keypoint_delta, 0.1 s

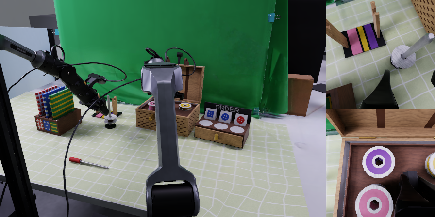R 23 398 972, 22 84 49, 91 0 -40, 12. L -245 400 929, 37 82 43, 75 1 -66, 65. Camera 490, 0 39 92, 100 0 0

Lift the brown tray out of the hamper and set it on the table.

R495462498510499497488499507 L500500500503500497496500503
